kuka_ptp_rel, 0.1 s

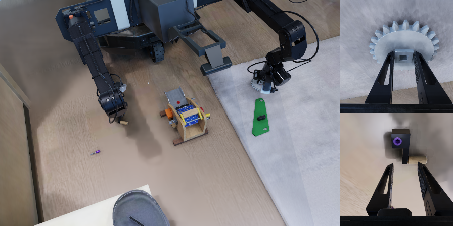R joints 5 109 -13 -75 0 -139, 122 -300 72, -9 7 -99, 64 77 0, 34. L joints 13 106 -51 -28 -6 38, 220 418 38, -15 10 -98, -56 -83 -1, 24. Camera 806 -337 1129, -47 20 -86, 39 92 0

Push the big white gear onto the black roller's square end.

R: GRIP(33.9)
L: PTP_REL {A1 0.35, A2 -1.26, A3 1.10, A4 0.19, A5 -0.29, A6 0.18}
L: GRIP(11.4)
